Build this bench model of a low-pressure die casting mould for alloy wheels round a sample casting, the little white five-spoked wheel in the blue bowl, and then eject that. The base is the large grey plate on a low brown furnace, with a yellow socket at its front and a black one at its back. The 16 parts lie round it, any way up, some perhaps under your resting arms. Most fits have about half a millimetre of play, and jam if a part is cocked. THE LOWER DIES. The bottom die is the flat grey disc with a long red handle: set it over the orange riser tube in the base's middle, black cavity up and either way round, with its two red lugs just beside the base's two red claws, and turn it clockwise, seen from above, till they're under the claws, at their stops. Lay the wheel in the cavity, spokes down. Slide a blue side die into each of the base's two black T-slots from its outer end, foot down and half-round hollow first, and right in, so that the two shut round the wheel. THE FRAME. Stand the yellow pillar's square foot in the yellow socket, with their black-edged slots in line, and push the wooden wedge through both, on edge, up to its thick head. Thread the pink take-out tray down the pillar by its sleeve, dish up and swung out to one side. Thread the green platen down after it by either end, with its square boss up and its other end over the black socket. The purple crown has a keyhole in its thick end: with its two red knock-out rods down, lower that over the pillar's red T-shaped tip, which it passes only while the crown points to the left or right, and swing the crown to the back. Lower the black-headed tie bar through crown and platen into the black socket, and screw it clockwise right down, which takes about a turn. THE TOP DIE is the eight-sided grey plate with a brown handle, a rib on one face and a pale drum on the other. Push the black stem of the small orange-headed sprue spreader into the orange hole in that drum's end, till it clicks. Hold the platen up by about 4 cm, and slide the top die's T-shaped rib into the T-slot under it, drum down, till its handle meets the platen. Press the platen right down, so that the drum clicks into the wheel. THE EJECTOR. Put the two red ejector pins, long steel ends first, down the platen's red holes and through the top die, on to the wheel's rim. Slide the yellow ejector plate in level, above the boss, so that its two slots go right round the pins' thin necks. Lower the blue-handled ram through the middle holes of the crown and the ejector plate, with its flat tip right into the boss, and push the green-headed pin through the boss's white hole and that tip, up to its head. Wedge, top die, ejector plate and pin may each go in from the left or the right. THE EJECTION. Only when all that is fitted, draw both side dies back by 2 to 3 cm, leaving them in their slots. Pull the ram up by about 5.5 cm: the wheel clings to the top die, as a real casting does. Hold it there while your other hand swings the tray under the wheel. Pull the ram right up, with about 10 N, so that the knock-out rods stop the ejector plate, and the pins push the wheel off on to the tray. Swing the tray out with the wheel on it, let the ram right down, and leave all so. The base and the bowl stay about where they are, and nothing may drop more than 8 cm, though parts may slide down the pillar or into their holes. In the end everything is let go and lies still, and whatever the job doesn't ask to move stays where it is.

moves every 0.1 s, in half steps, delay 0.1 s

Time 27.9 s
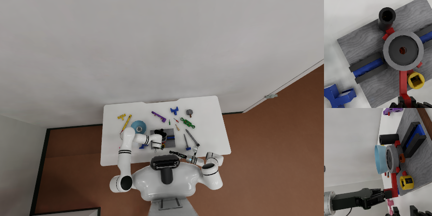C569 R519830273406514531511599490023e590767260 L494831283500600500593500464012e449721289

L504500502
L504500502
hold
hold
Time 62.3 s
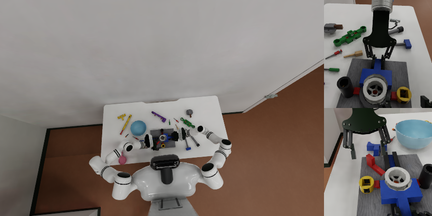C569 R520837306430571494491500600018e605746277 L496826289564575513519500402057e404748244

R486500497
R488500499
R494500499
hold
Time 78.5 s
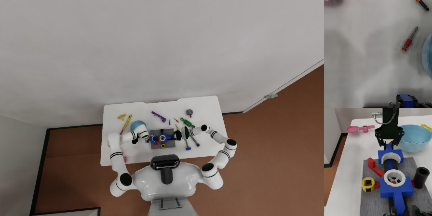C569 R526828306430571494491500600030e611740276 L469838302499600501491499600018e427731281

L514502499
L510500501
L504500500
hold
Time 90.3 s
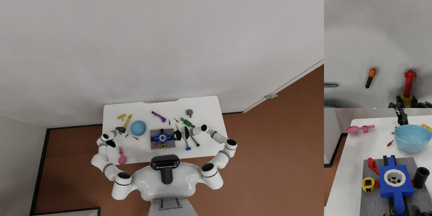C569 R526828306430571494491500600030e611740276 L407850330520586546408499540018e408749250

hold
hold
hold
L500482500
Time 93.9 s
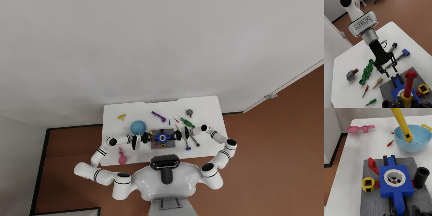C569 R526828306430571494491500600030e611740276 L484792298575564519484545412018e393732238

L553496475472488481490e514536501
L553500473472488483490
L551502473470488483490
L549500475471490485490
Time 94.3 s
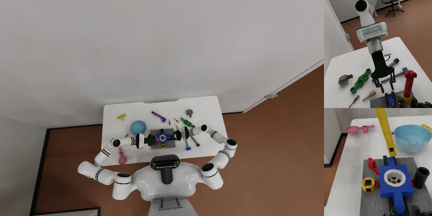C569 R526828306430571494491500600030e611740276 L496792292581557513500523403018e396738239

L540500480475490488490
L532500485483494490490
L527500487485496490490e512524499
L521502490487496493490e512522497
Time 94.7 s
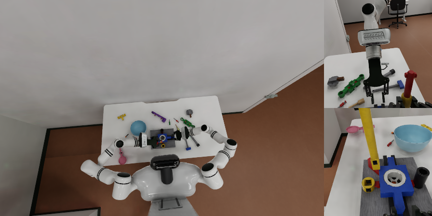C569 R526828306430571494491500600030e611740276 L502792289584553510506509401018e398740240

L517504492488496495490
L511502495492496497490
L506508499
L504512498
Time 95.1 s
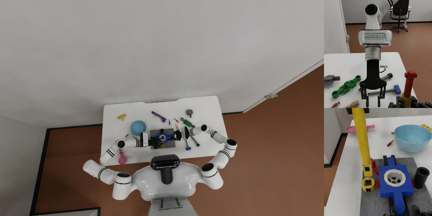C569 R526828306430571494491500600030e611740276 L505793288586551509509502400018e399744240

L502516498498500498490
L502516498
L502510496
L502504498
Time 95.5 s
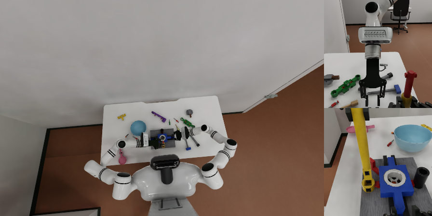C569 R526828306430571494491500600030e611740276 L505795288586550509509501400018e400745240

hold
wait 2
L500508498
L498518498500498500490
L498520498
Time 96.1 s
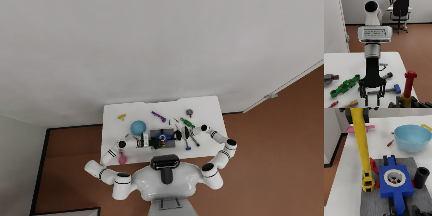C569 R526828306430571494491500600030e611740276 L505796288586550509509501400018e401746239

L498518500
L500510502
L500510500
L500512498
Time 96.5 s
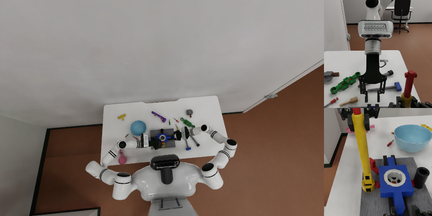C569 R526828306430571494491500600030e611740276 L505799288586550510510501401018e402748238

L500510498
L500510498
L500512500
L500510500
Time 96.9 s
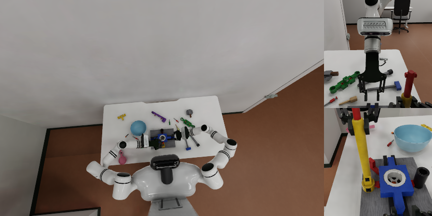C569 R526828306430571494491500600030e611740276 L505802287586550509510501401018e402749238

hold
hold
hold
L498512502
L500522500500502500490
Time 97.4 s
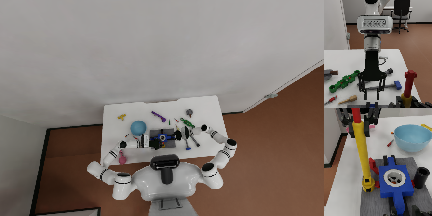C569 R526828306430571494491500600030e611740276 L505803287586550509510501400018e403750238

L500518502
L500514502
L500514500500502500490
L500514500
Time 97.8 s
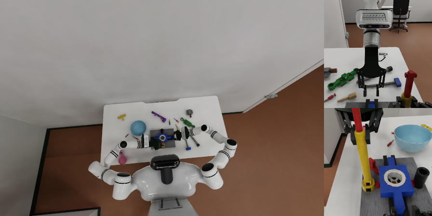C569 R526828306430571494491500600030e611740276 L505807287586550508509501400018e404751238

L500510502
L500510500
L500514500
L500512500
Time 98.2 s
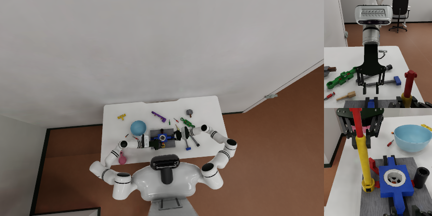C569 R526828306430571494491500600030e611740276 L505809287586550508509501400018e405752238

L500504502
hold
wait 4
L500500500500502500514
L500500500500502500514
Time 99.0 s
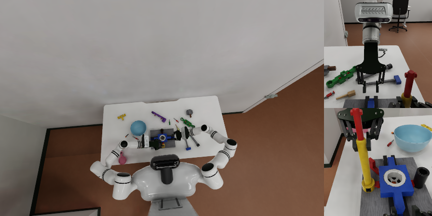C569 R526828306430571494491500600030e611740276 L505810287586550508508501400019e406753238

L500500500500500500511
hold
hold
hold
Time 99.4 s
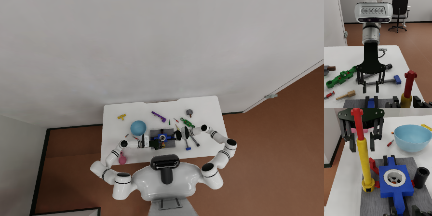C569 R526828306430571494491500600030e612739275 L505810288586550508508501400030e405752238

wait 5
R506504499500506498500 L488492499
R512506499500514496500 L476486498
R524512496499524494500 L464482498
R532514499499530492500 L458478496
R538516498501534492500 L464480496
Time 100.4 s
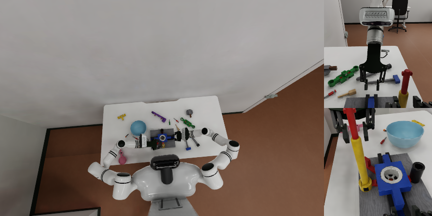C569 R529830305433574503507502600030e616737272 L499806287586550508508501400030e403750236

R538514502503536494500 L470486497
R538516500501536494500 L484492498
R536514502501536494500 L494498499
R534512503504534496500
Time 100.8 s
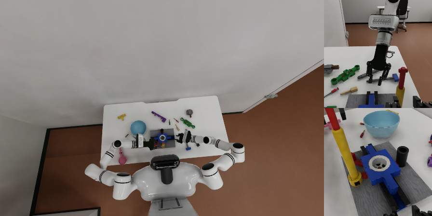C569 R537834304439577520534502594030e619732270 L495804287586550508508501400030e401748234

R533508509506532499500e494478522
R532508505504536500500
R530508505504536500500
R528512501504536502500
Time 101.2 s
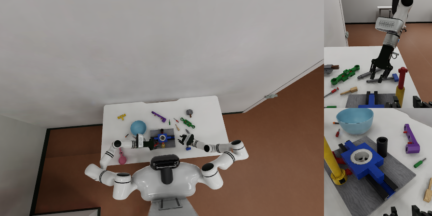C569 R544837305447576537556499583030e619730271 L495804287586550508508501400030e401748234

R528514497502536504500
R529516491502536504500
R525514492504532504500
R517512490502522504500
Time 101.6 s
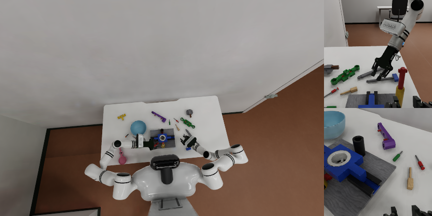C569 R550839305456574551575498566030e620736266 L495804287586550508508501400030e401748234

R513508495502518504500
R514506499502518502500
R512508497502516502500
R512508497502516504500
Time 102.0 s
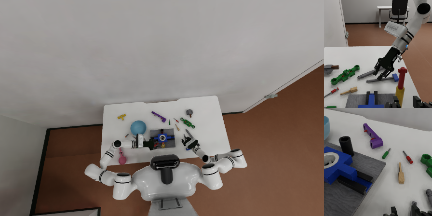C569 R552840304461572557581499558030e620741261 L495804287586550508508501400030e401748234

R506504497502510502500
R506504497502508502500
R508504499502512504500
R508504499502508502500
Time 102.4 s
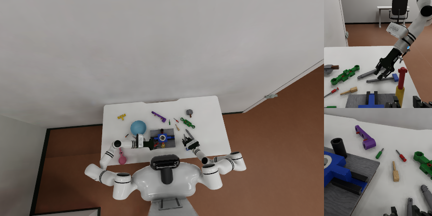C569 R555842304465571561587500550030e620743257 L495804287586550508508501400030e401748234

hold
hold
hold
hold
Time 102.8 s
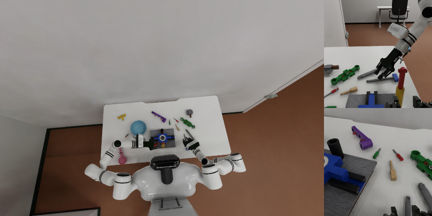C569 R555842304465570562587500549030e619745256 L495804287586550508508501400030e401748234

R490504517
R481506532
R469508549
R464510555
R462508557
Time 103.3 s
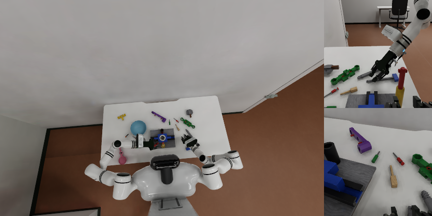C569 R552843311466570562587500549030e617746260 L495804287586550508508501400030e401748234

R465508551
R477506532
R480508524
R482514524
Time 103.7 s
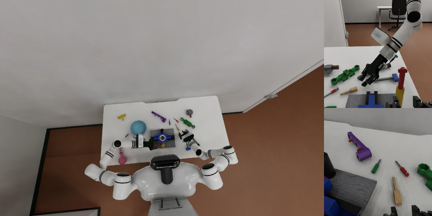C569 R546845320465570562587500549030e611748267 L495804287586550508508501400030e401748234

R482510522
R486512515e480506518
R489512511e482506516
R489510511
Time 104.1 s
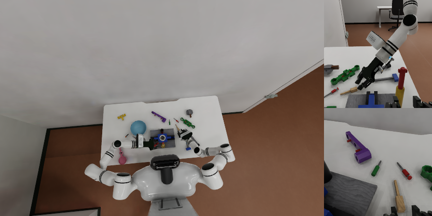C569 R544847324465570562587500549030e608750270 L495804287586550508508501400030e401748234

R491508505
R493508505
R493508507
R491510509
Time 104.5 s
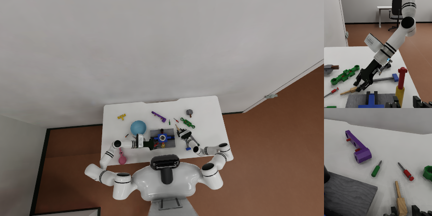C569 R543849326465570562587500549030e606751271 L495804287586550508508501400030e401748234

R491508507
R494504503500500500494
R496502502500500500494
R498500500500500500489
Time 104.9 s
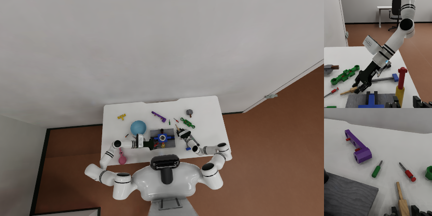C569 R542851327465570562587500549027e605752271 L495804287586550508508501400030e401748234

R500500500500500500492
R498500500500500500495
hold
hold
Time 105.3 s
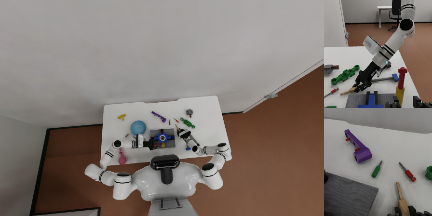C569 R542851327465570562587500549017e605752271 L495804287586550508508501400030e401748234

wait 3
R500500500500500500483
R500500500500500500483
R500500500500500500487
R500500500500500500487
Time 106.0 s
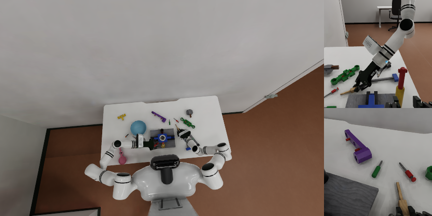C569 R542851327465570562587500549013e605751272 L495804287586550508508501400030e401748234

R500500500500500500487
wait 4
R500482500 L490516503
R500464500 L478530504500500504500
R504452500500498498490 L465546507497498508500
R506448499498496498490 L459556506499500508500
R506458501498496498490 L467548505
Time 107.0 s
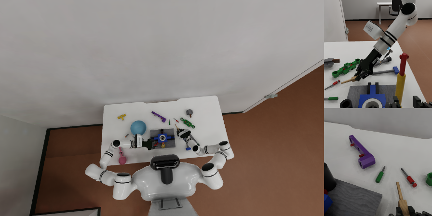C569 R540842325464571560586501551013e607746275 L488812287584554508508502400030e402749235

R504464496500490496490 L469546505497498506500
R495462485498482496490 L463550506499498508500
R495464487498482496490 L463550506499500508500e518520504
R493460485498478496490 L465552505497500506500e521522508
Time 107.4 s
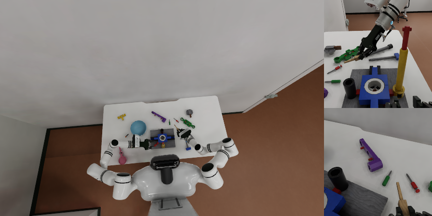C569 R539834323459572556581500559013e610737279 L481823288581558507508501400030e404751235

R488458475496472496490 L465554509499498506500
R494466483496480496490e502444524 L471542507497498506500
R494472481498478496490e500448518 L479528506498500504500
R485470470498468496490 L483526504500500504500
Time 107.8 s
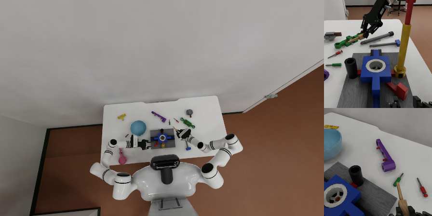C569 R536828318452575546569500572013e611726282 L475831289579561507508501400030e406754237

R485472464498464496490 L490516503
R487478467498464498490 L498506502
R490486463498464500490
R491492465500464500490
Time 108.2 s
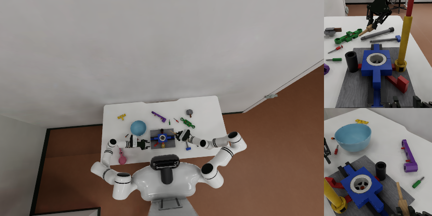C569 R531823309442576530547501588013e613719283 L473833289578562507509501400030e407754238

R494502461500466500490
R494506459500466500490
R496516455500464502490
R497524453500464504490
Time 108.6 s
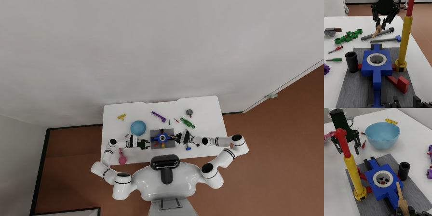C569 R529823302435575515522499598013e617723277 L473833289578562507509501400030e407754238

R499538448498468504490
R497540451497472506490
R495530465497482506490
R495524471496486504490
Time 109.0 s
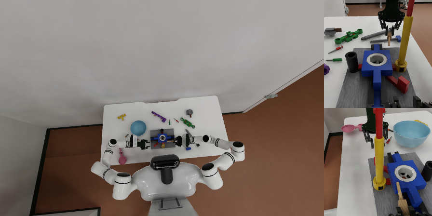C569 R528830294431573502502499600013e619733270 L473833289578562507509501400030e407754238

R496522480498486504490
R498520484500488504490
R498518482498492502490
R497516488
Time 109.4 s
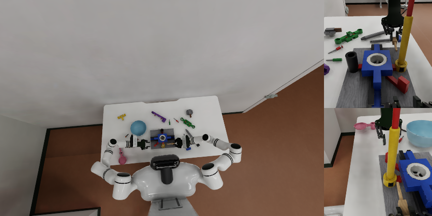C569 R528834290430571495493499600013e617739268 L473833289578562507509501400030e407754238

R497516494500498502490
R496516496
R497514494498498500490
R496512496
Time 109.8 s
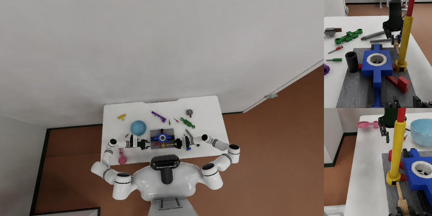C569 R527836290429571494491499600013e616742268 L473833289578562507509501400030e407754238

R500508498
R502504498
hold
hold
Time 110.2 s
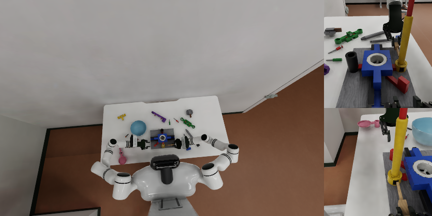C569 R527837289430571494491500600013e615743268 L473833289578562507509501400030e407754238

hold
R498512498
R494520497498500502490
R494514495
R490506497
R486506499
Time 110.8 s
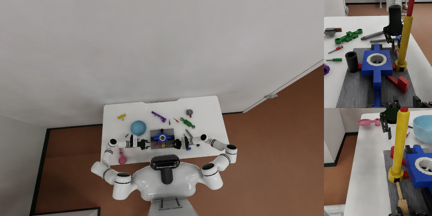C569 R526840289429570493490500600013e613745268 L473833289578562507509501400030e407754238

R484504498
R486502501
R488500499
R488500499
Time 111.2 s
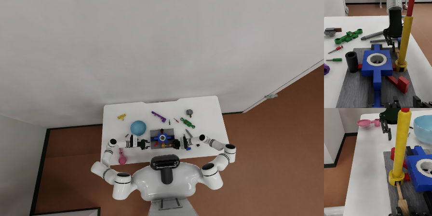C569 R523841289429570493491501600013e612746269 L473833289578562507509501400030e407754238

R486500499
R488498499
R494498499
hold
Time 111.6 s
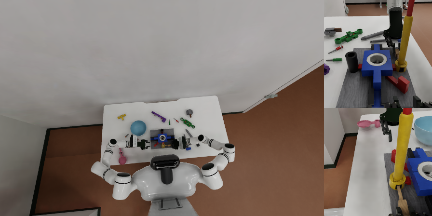C569 R521841289429570493491501600013e611746270 L473833289578562507509501400030e407754238

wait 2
R490500499
R482500498
R476498498
R478500498
